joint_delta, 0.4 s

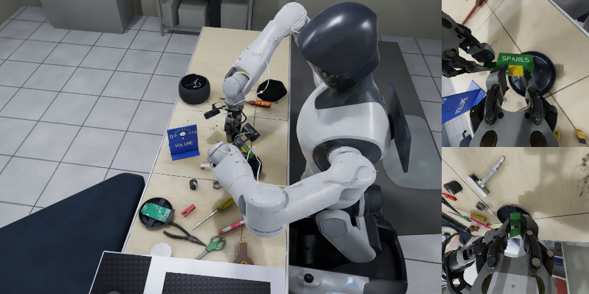R joints 55 -67 -59 -109 115 34 17, 376 -92 91, 2 31 -95, -46 -84 -28, 21. L joints -19 -52 26 -105 49 -38 9, 324 -22 99, -20 -72 -66, -80 51 -32, 31. Camera 291 835 1122, 9 -64 -76, -99 -15 1

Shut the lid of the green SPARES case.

R500502503499502499504479 L557495497576574491633469
